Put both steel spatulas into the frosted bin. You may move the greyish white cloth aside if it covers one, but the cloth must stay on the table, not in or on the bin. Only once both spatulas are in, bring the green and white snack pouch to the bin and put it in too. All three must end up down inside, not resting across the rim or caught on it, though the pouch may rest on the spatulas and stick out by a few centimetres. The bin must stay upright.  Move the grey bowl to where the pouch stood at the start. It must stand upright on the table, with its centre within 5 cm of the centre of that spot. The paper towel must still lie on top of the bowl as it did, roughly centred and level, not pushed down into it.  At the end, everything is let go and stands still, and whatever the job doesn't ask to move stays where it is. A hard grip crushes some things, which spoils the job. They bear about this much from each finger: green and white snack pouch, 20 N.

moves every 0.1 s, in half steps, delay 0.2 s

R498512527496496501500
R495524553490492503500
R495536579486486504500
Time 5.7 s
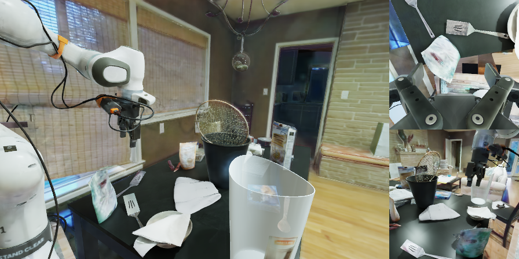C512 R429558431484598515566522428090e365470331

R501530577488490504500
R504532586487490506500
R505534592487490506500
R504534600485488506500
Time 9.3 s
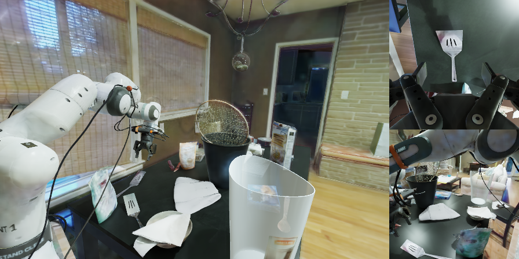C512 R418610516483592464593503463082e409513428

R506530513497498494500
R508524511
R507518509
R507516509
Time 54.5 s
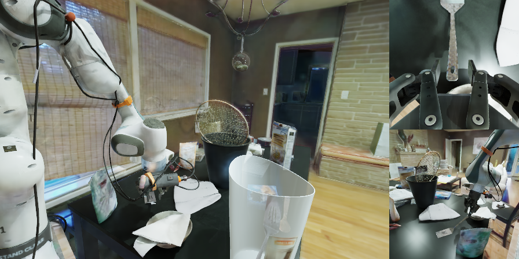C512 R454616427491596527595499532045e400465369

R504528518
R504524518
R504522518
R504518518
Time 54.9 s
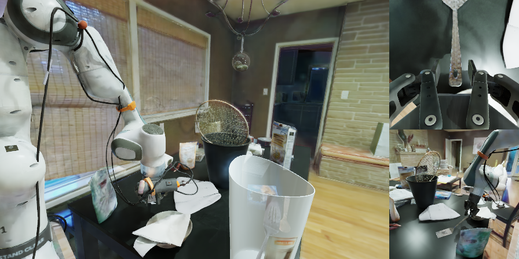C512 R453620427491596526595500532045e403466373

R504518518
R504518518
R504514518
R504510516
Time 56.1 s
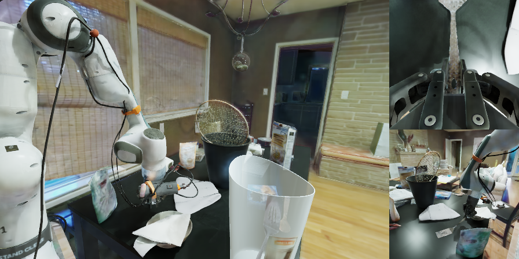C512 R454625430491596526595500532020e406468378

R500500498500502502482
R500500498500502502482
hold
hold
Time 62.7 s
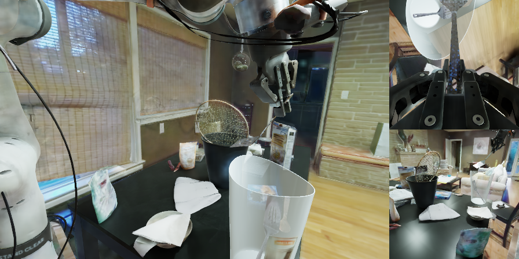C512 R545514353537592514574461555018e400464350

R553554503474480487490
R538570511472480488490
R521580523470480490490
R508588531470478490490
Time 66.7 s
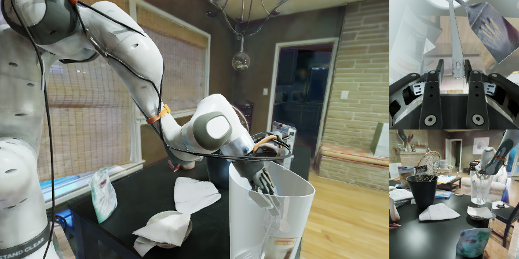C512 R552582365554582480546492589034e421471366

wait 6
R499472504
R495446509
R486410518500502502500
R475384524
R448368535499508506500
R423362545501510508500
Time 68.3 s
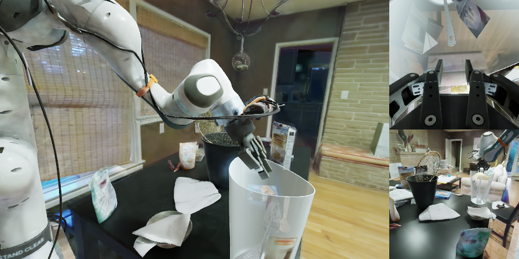C512 R544557374552582477552491585041e405465358

R384464536505520507508
R410478523505514507500
R412490522503514508505
R411500525503516508505
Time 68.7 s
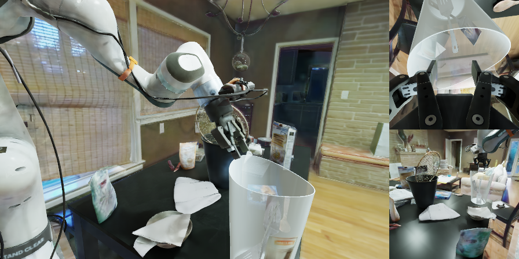C512 R529548382546585475560490579055e394463351

R400506534503518508500
R413504530503514508500
R411506531503514508500
R407508531503516510500
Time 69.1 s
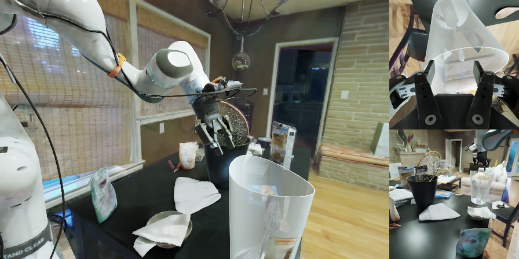C512 R518548386543586473566491574060e388463348

R398512536505518509500
R412510532505514509500
R408510533505514509500
R403512532506516511500
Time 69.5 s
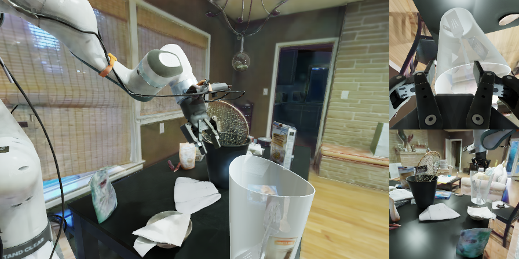C512 R508550391539587471572491569060e385463346

R394514537506518511500
R411510531505514509500
R409510531505516509500
R405512529505516509500
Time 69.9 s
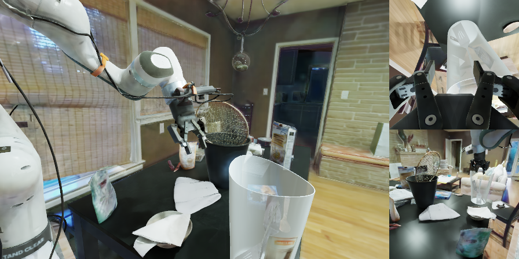C512 R497552396535588470577491564060e382464345

R396514535506518511500
R411510529505514509500
R409510531505516509500
R405512531505516509500
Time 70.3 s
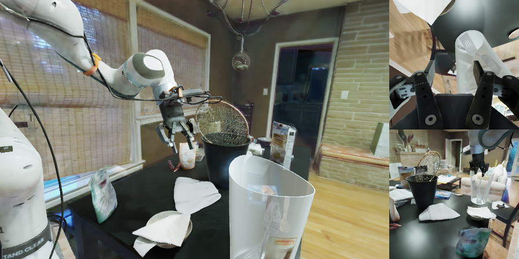C512 R486554402531590469581492557060e379464344

R396516535506518511500
R411512529503514510500
R409512529503514510500
R405512529505516509500
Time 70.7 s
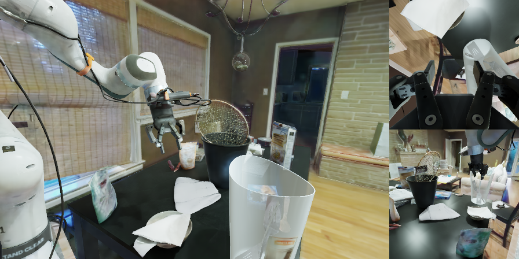C512 R475557407527591469586492551060e378464343

R396514533506518511500
R411510527503514510500
R411512527503516510500
R407514527505516509500
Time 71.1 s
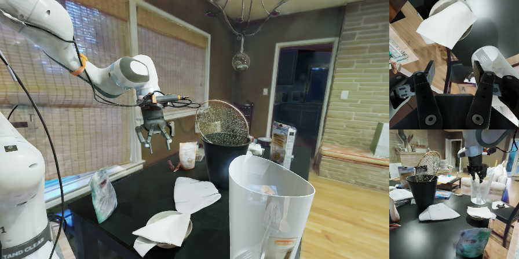C512 R464559412523592469589493544060e377464343

R397516532506518511500
R413512524503514510500
R411512525503514510500
R407514527503516510500
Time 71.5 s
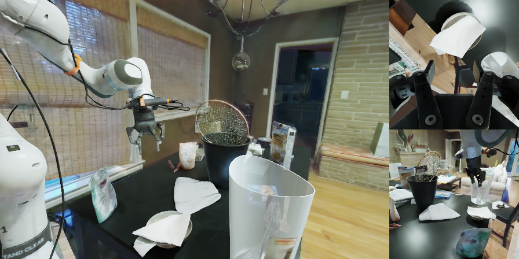C512 R453562417519594470593493537060e376465342

R397516530505518509500
R413512524503514508500
R411514525503514508500
R407516525503516510500
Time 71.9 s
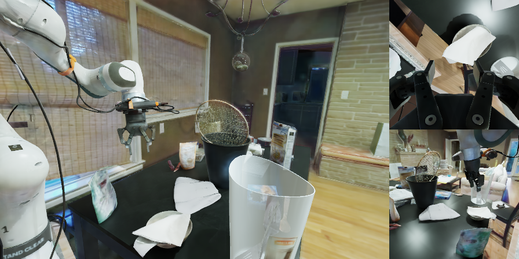C512 R443565422515595471595494530060e375465343

R399520530505518509500
R414516524503514510500
R415518526503514508500
R411522531505516507500
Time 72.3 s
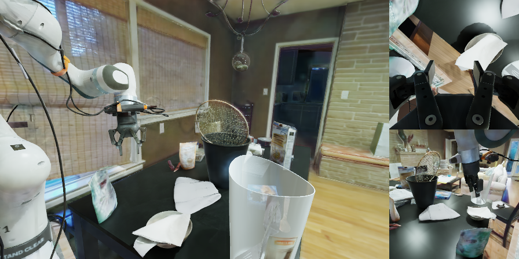C512 R431568427511596473597495522060e375465343

R402526536505518509500
R418524532505514507500
R418528534505514507500
R416534536505514509500
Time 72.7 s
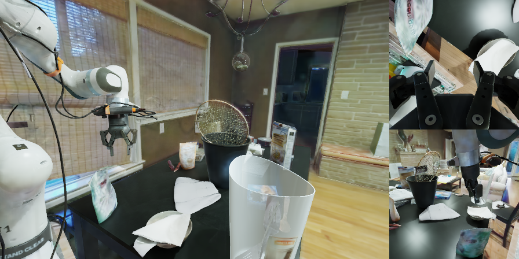C512 R420570431508596474599495514060e374465343

R410538539505516509500
R420534533503512508500
R429536526503510508500
R440536520503510508500
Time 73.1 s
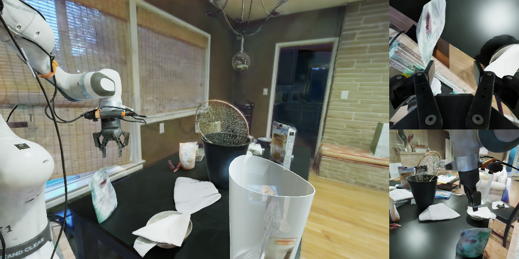C512 R410574435505597477600496507060e374465344

R446536518503508508500
R454532515501508508500
R457528512501506508500
R461524511501504508500
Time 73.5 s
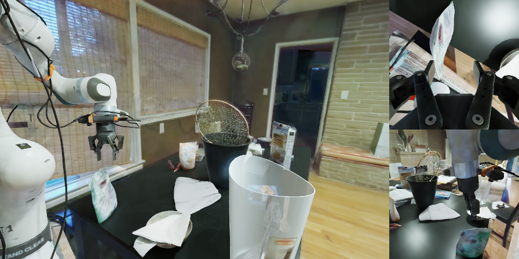C512 R404579438504598478600496502060e375464346

R463520509501504508500
R465518509501504506500
R465518509501504506500
R465518509501504506500
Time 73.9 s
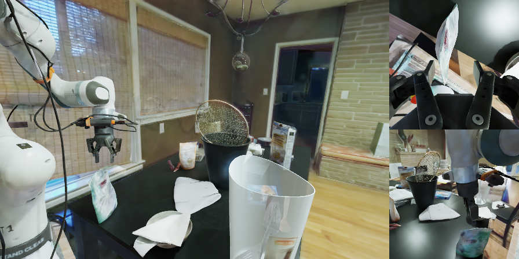C512 R401582439503598479600497500060e375464348

R469516506501502508500
R473512506499502508500
R476508503499500506500
R478506505499500506500
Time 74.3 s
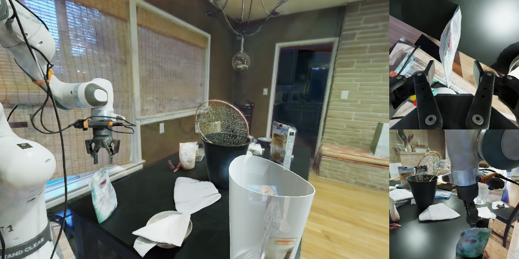C512 R399583440503598479600497498060e376464349

R478504505499500506500
R480504505501500506500
R482504504
R490502503
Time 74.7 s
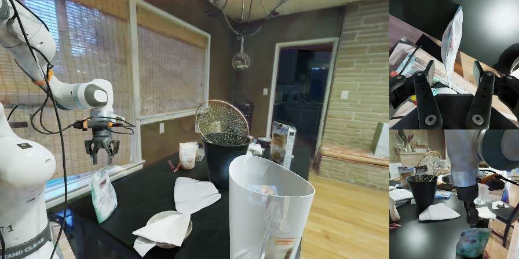C512 R398584440502598479600498498060e376464349

R496500503
R500500500
hold
hold
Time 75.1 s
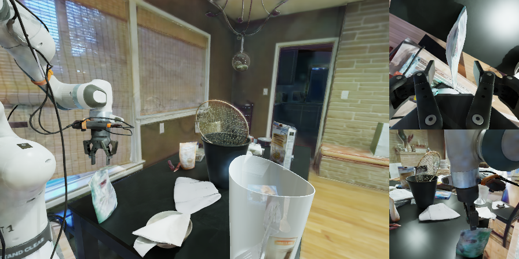C512 R396584440500598479600499498060e376464349

R501528494
R502558488
R502558486
R501566482
R504564483
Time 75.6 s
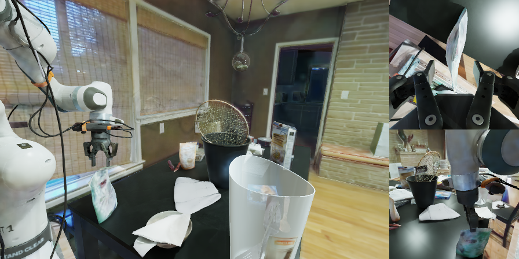C512 R396588440500598480600500498060e376464351

R504550485
R504546485
R506542487
R507530489
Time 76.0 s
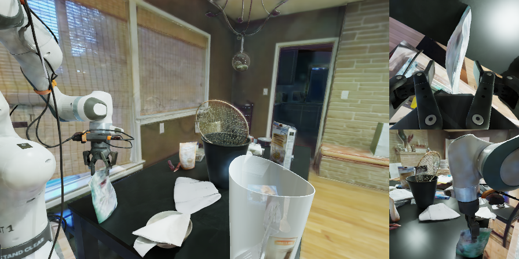C512 R395597438499598480600501498060e378463355

R509524491
R509518491
R509514493
R509510493
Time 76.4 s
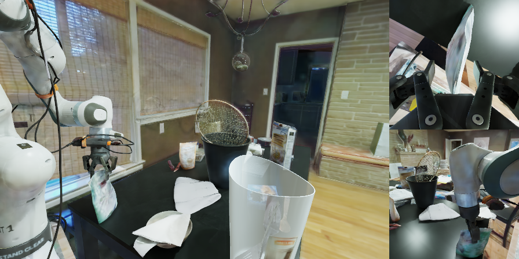C512 R395601437498598480600501499060e379463358

R509508493497500496466
R511506492499502496466
R511504494499502496470
R511502494499502496480
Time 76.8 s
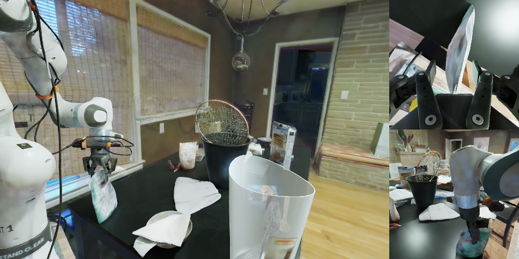C512 R395602437498598480600502499052e380463359

R509502495499500496490
R509502495
R507502495
R507502495
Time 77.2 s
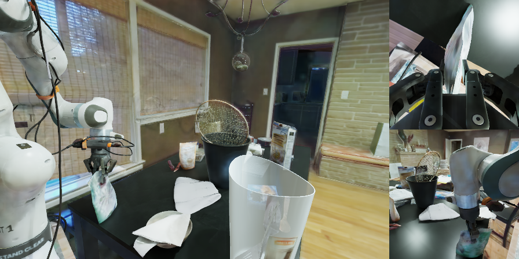C512 R395602437498598480600502498027e380463359

R505502495
R503502495
R501500496
hold
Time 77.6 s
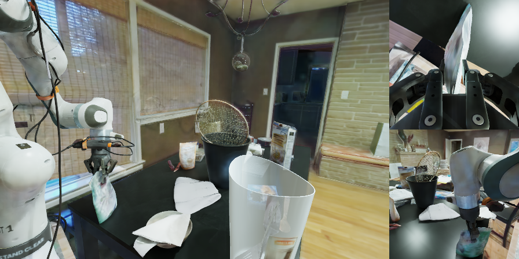C512 R396603437499598479600500499027e380463359

R504478497
R508458497
R508458497
R505460495
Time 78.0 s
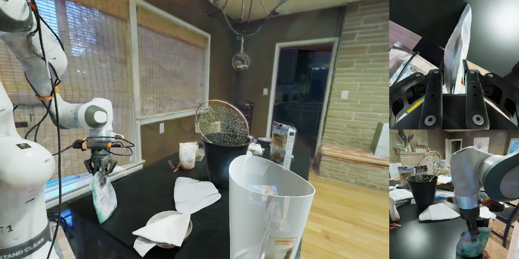C512 R396603437500598479600500498027e379463358

R502470498
R500478498
R497482496
R497484496
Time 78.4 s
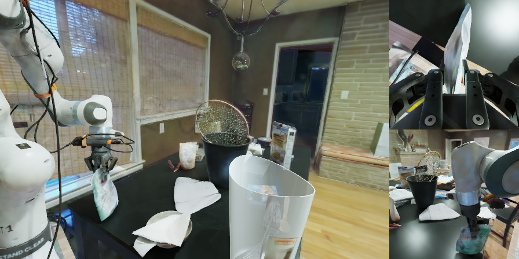C512 R397600437501598480600499498027e378463356

R498484498
R496486503
R495490505
R493496505
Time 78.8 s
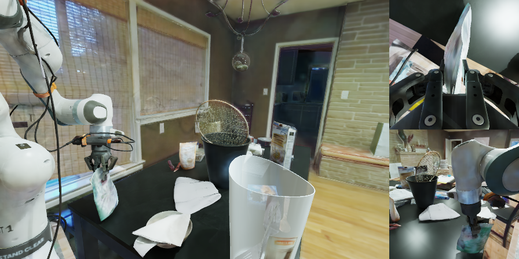C512 R398598435501598479600498498027e378463354

R490500503
R490502503
R492504503
R494504503
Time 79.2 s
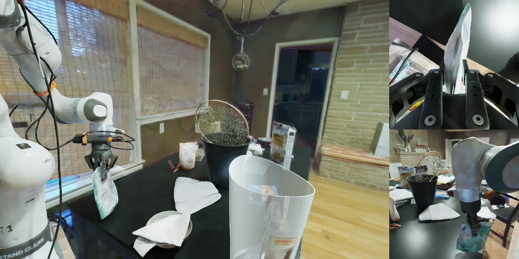C512 R398597436501598479600499499027e377463354

R498504502
R498504502
R500504502
R500504500
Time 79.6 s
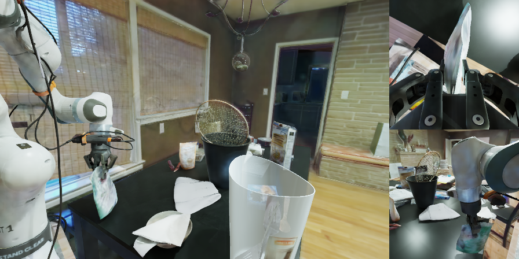C512 R397597436500598480600500499027e377463354

R500504502
R500502502
hold
hold
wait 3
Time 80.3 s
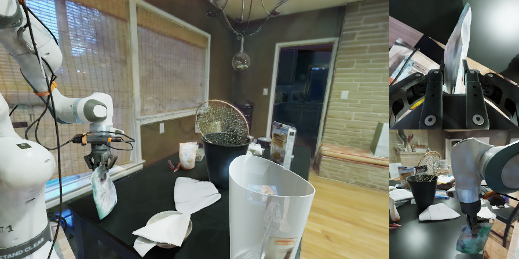C512 R397597436500598479600500498027e378463354

hold
R515472492
R530442486
R561412471
R583388460
R606380447
R618378437501500492500
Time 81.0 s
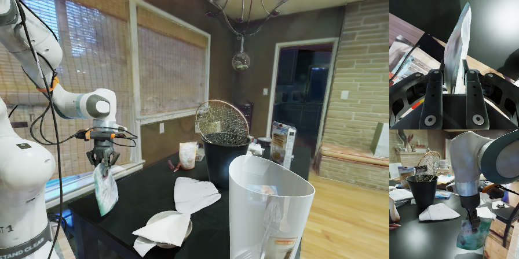C512 R401591435497598479600502498027e377464350

R626384432501500490500
R626388430501500490500
R626392430499500492500
R626394430499500492500
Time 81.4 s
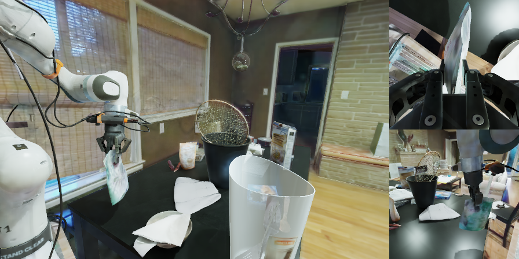C512 R417574429497598480600503497027e373465340

R626396430497500492500
R628398432497498492500
R628400432497498492500
R628400432495500495500
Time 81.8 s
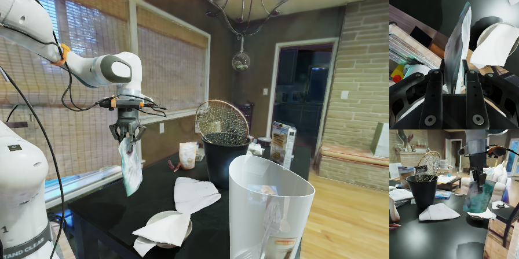C512 R434560420498598481600502497027e371467336

R628402432495500495500
R628402434493500495500
R630404435493500495500
R633406437492500497500
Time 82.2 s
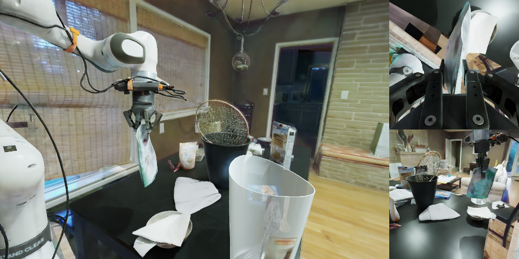C512 R452545411499599483600501497027e371467336

R635408437492500497500
R637408437492500497500
R638410434492502497500
R638410434490502497500
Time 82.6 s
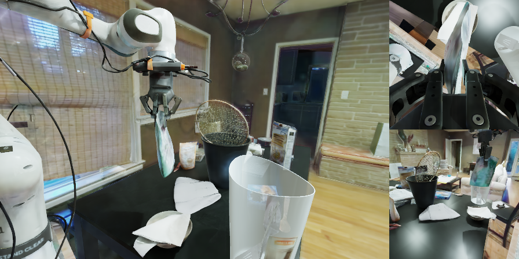C512 R470532402499599484600500498027e376465339

R625420440490502499500
R612432448490502499500
R601440454490502499500
R578454465492502499500
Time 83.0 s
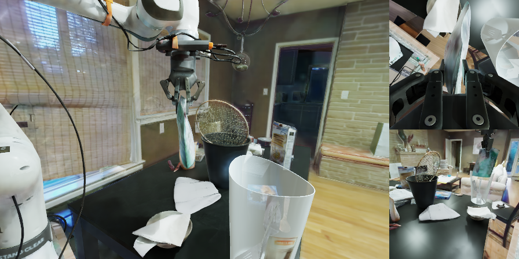C512 R488520393499599484600500497027e384464346

R578458463492502497500
R579460461492502497500
R587458456494502497500
R573464462494502499500
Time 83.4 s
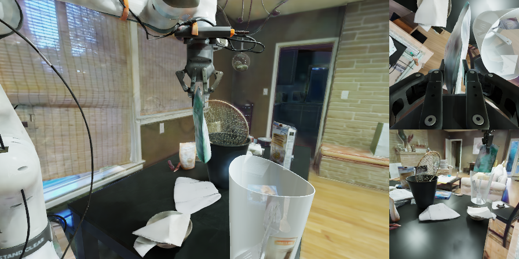C512 R499514387499598482600500497027e392463352

R580476463494504499500
R584488464496506499500
R594496463495508497500
R577498471498508498500
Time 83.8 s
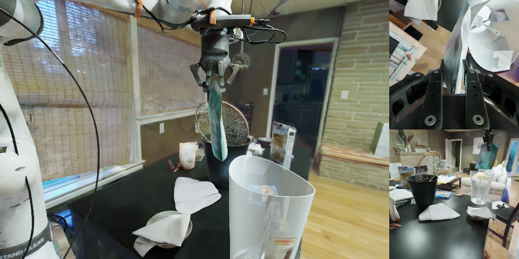C512 R509511381501598481600499496027e398464356

R576518479500508498500
R572538484500508498500
R576554483500508500500
R565546485500508498500
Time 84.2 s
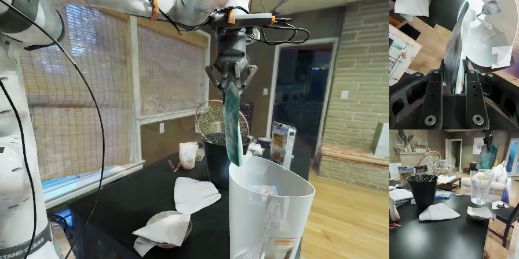C512 R519513377499598479600499492027e406465361

R559554488502508500500
R553562491502508502500
R552572493503508504500
R545560492502506502500
